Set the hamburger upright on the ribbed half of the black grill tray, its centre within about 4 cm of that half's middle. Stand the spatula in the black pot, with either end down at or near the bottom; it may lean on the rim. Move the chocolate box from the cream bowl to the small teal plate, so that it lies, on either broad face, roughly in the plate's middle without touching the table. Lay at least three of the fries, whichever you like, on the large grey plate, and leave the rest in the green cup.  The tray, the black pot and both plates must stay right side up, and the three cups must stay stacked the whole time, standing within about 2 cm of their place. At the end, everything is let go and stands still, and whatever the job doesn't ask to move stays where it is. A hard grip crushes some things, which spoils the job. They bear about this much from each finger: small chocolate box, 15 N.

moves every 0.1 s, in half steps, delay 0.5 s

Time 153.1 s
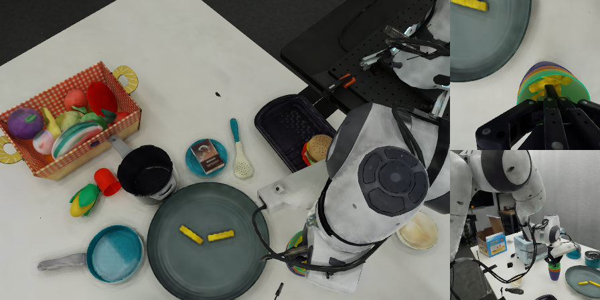C564 R538675279495600499592505540000e586537361

R506492500505556495500
R509494498505558495500
R509494498507558496514
R511494499509556496509
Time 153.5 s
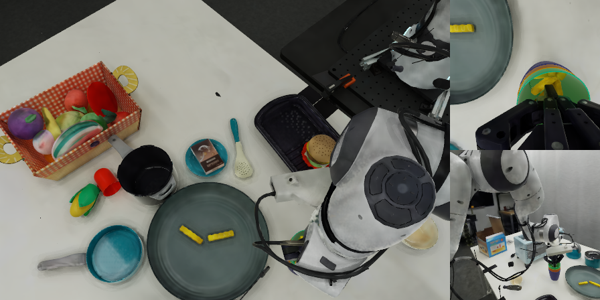C564 R537674280495600502599505513000e588537359

R511496499510556494517
R509496496510556494507
R509498496510556494508
R511500497512556493500
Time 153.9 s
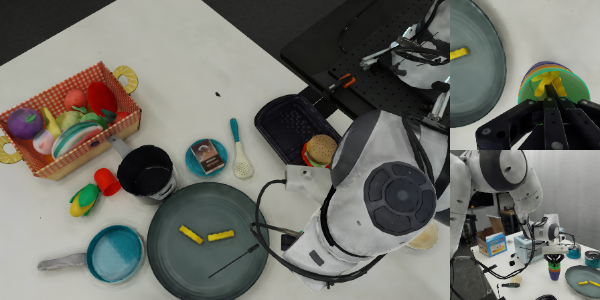C564 R537674280496600504599505485002e589537358

R513502497512554493500
R516502496513554491500
R514502495508538492500
R512500495506522493500
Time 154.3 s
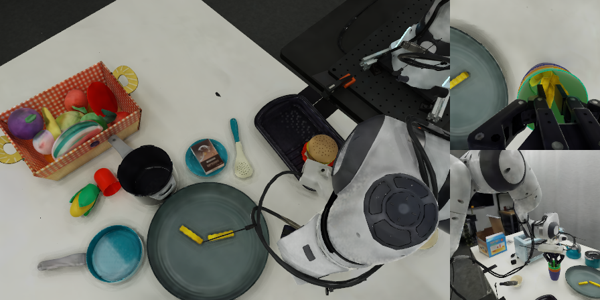C564 R538674280497600509591506458018e590538356

R509498496504512493500
R511496497504506493500
R511494497503504495500
R511494497503504495500
